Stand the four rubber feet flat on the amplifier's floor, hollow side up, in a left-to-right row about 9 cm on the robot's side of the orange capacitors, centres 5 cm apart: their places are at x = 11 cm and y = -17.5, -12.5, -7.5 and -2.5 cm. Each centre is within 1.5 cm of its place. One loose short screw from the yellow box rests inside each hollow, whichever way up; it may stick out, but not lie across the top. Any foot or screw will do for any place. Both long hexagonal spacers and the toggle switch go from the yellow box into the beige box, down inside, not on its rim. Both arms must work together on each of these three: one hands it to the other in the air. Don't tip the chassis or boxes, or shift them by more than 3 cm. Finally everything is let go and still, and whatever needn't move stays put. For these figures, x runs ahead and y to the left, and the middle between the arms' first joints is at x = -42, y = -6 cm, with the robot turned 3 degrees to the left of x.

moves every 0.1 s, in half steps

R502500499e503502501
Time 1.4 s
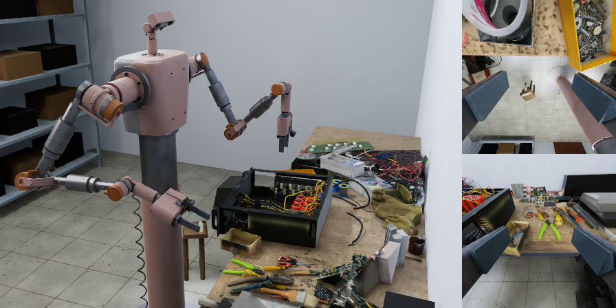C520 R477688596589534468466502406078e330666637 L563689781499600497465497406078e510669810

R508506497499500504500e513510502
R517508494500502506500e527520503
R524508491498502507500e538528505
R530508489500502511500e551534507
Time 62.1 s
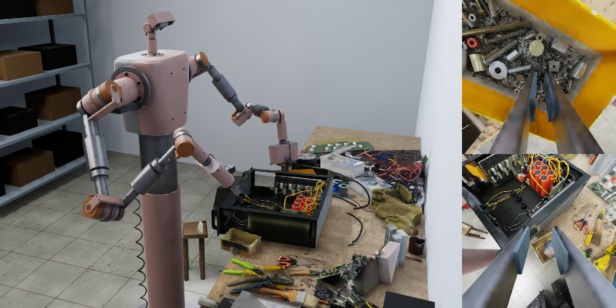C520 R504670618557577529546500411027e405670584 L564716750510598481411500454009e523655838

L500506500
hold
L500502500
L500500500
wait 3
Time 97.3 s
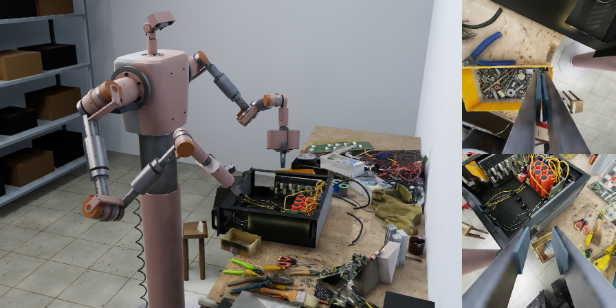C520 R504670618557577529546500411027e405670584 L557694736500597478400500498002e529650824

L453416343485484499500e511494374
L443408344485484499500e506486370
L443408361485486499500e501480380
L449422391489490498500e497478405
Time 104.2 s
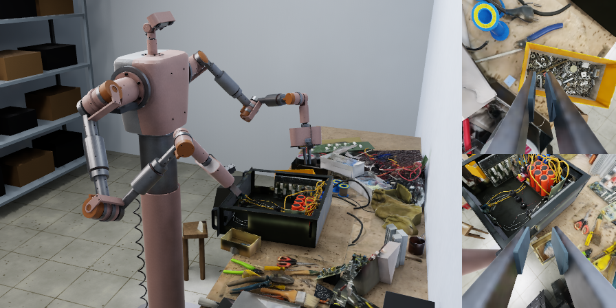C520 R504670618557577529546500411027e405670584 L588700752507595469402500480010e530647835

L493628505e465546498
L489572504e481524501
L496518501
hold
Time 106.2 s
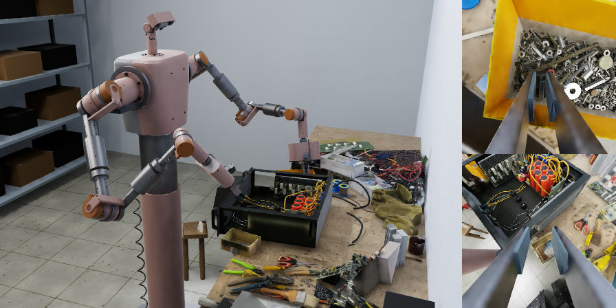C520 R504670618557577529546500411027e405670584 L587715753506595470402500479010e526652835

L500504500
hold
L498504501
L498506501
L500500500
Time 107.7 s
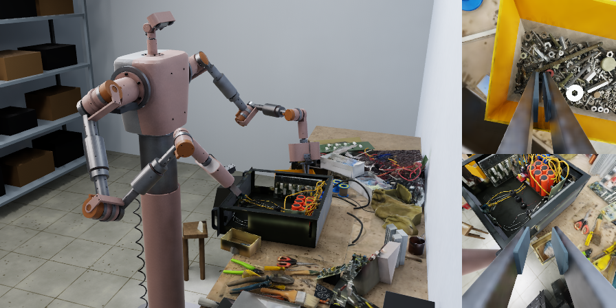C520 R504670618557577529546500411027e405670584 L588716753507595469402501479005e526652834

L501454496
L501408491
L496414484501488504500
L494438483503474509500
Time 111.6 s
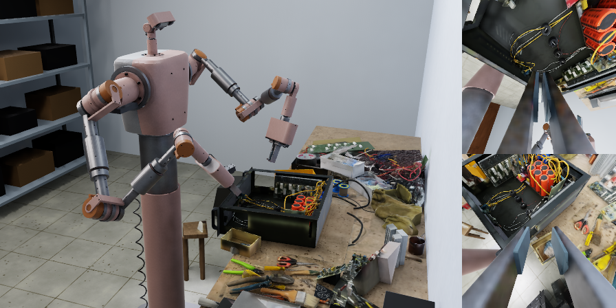C520 R504670618557577529546500411027e405670584 L539667684471593477550494414005e528630769

L474482482507488506500e492486477
L479486484506490504500e494490483
L486490490505492502500e495492487
L492494495e497496492
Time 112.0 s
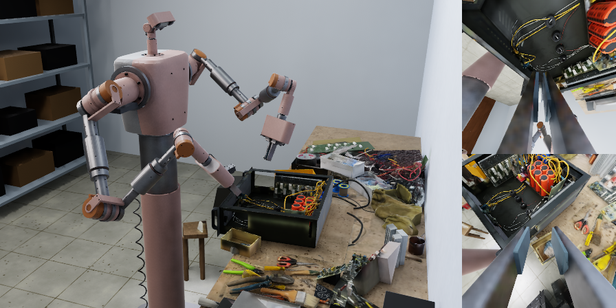C520 R504670618557577529546500411027e405670584 L536665682469593478556499417005e527628766

L497498497e499498498
hold
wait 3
R513500523501500497500e511506513
R545494582507496491500e539518543
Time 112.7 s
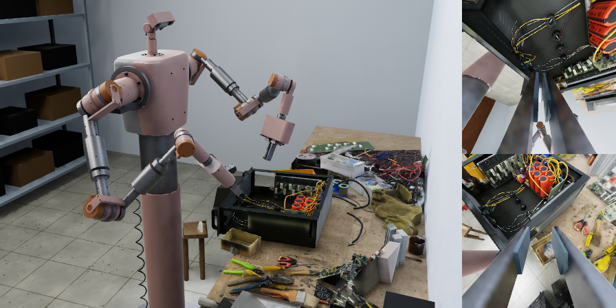C520 R507670621559576529545500411027e407671587 L535665682470593478556499417005e527628765

R576482655513490483500e569528579
R588460711514488476500e586528607
R576440730516484473500e587520615
R550434707514484474500e572510604
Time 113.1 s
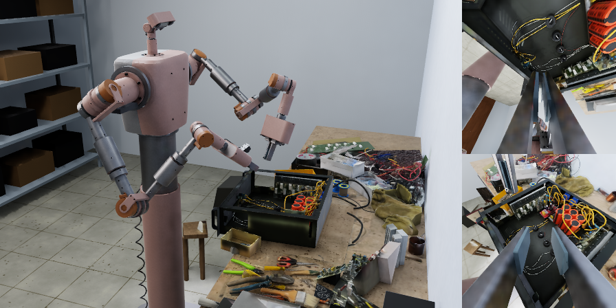C520 R523661662567561542553501415027e421676605 L535665682470593479556499417005e527628765

R526450635509490484500e546502568
R507476559504494494500e522500530
R502494512
hold
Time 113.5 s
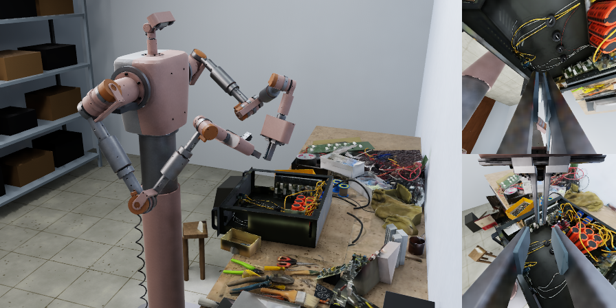C520 R525656675568556546556501417027e427676613 L535665681470593478556499417005e527628765

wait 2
R514510508e503500508
R536528523e505502519
R538536529e506502521
R517520517e502502512
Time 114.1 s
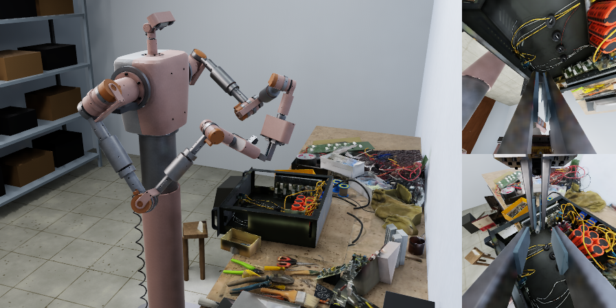C520 R531661678569556546556500417027e427677616 L535665681470593478556499417005e527628765

R503506503
hold
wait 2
R504502505
R505506509497500499500
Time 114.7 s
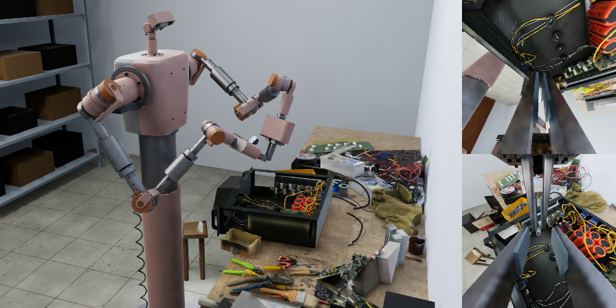C520 R531661678569556546556500417027e428677616 L535665681470593478556499417005e527628765

R505508507
R501504504500500500495
R501502502500500500495
R501500502500500500493
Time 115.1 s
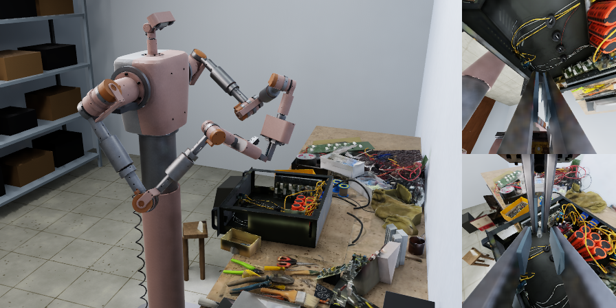C520 R532662679569556546556499417021e428677617 L535665681470593478556499417005e527628765

R500500500500500500493
R500500500500500500493
R500502500500500500493
R498502501500500500495
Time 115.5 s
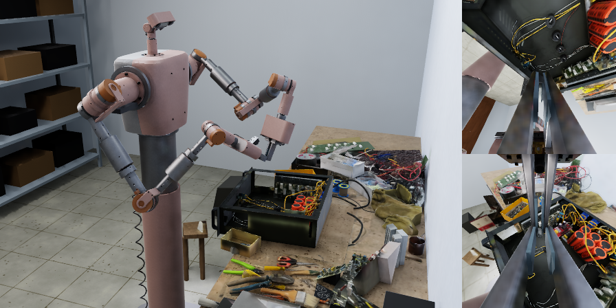C520 R532662679569556546556499417011e428677617 L535665681470593478556499417005e527628765

R498500501500500500495
R500500500500500500495
R500500500500500500495
hold
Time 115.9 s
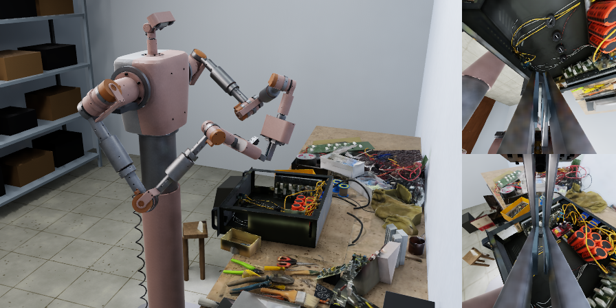C520 R532662679569556546556499417004e427677617 L535665681470593478556499417005e527628765

hold
hold
R500500500500500500507
hold
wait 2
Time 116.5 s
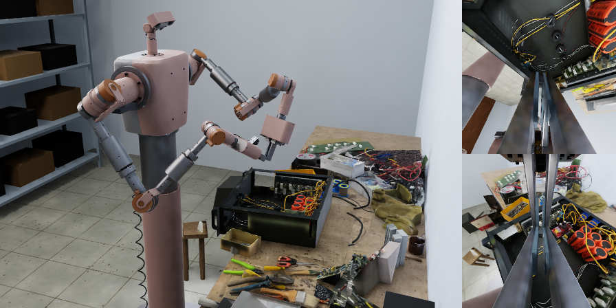C520 R532662679569556546556499417005e427677617 L535665681470593478556499417005e527628765

L498500501500500500514
L500500500500500500507
hold
hold
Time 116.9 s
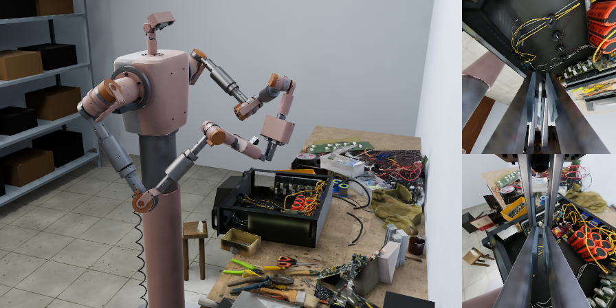C520 R532662679569556546556499417005e427677617 L535665681470593478557499418012e527628765

hold
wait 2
L508476505
L515452512
L511466507e521468511
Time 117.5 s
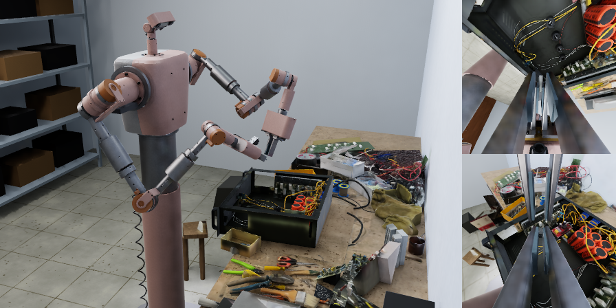C520 R532662679569556546556499417005e427677617 L537659682470593479556499417012e528625765

L505490502e515482512
hold
hold
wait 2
R500508487497502503500e501498496
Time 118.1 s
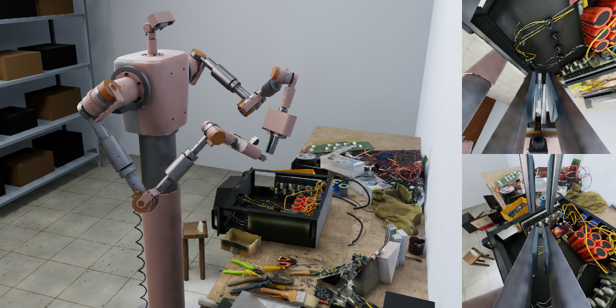C520 R532662679569556545556499417005e428677616 L537658683470593478556499417012e530623767

R492528456491504512500e503494478
R482550415485506523500e503488456
R472562372480512533500e503480437
R457564341478516540500e501474427
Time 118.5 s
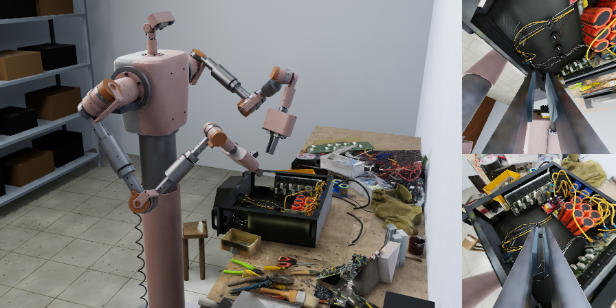C520 R526674659558574534551500414005e428674607 L537658683470593478556499417012e530623767

R439556322477518542500e498470418
R424540317478520544500e495464417
R416522322480522544500e494462419
R413506338483520540500e492462426
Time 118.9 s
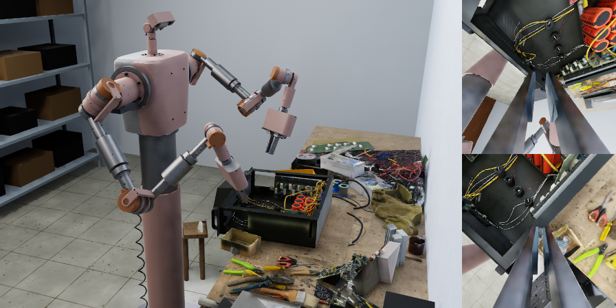C520 R509682623534593514538500407005e427667591 L537658683470593478556499417012e530623767

R417494366486518533500e490466438
R434488401490516525500e490474455
R460490442495508515500e494482472
R483496476498504505500e498492488
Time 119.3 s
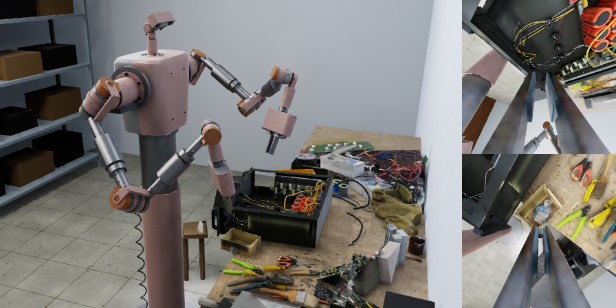C520 R498680605520598506529500404005e425662583 L537658683470593478556499417012e530623767

R497498497
hold
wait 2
R500504500502496499500e497500499
R504518505504488501500e491504499
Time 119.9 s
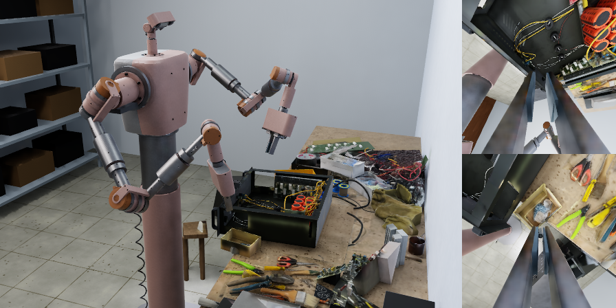C520 R498680605520598507531500405005e424662582 L537658683470593478556499417012e530623767

R509538512507478502500e485508501
R510554516511470500500e477512502
R509566518515466499500e469516503
R507572519516464498500e467516502
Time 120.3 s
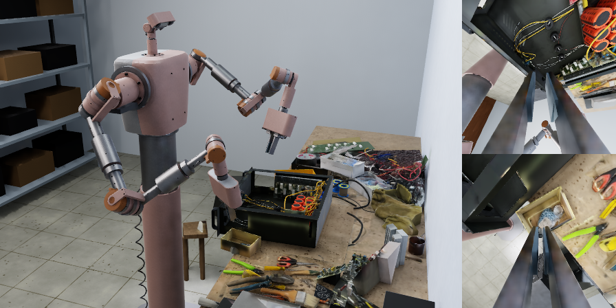C520 R501691608518596520554507416005e420665583 L537658683470593478556499417012e530623767

R504576518518466496500e465516502
R503576514517468494500e465516502
R500572511514474493500e467514502
R499560509512480493500e471512502
